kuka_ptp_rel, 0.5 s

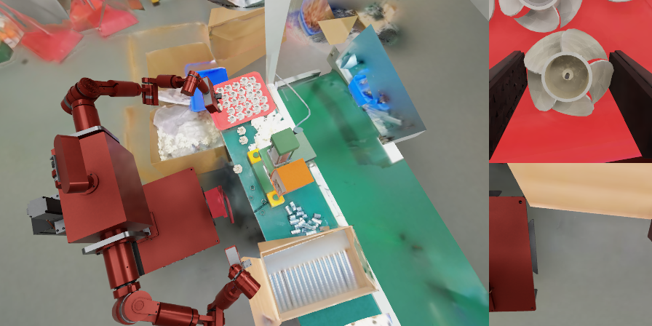R joints 141 -58 -102 -103 50 142 26, 318 -416 83, 1 -3 -100, -1 -100 3, 94. L joints -122 -70 127 -100 -29 99 -30, 505 370 29, 26 -5 -97, -17 -99 0, 45. Camera 376 -332 1241, 11 28 -95, 93 -37 0

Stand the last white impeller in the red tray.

L: PTP_REL {A1 0.58, A2 -0.01, A3 0.00, A4 0.12, A5 0.45, A6 -0.74, A7 -0.03}
L: GRIP(59.9)
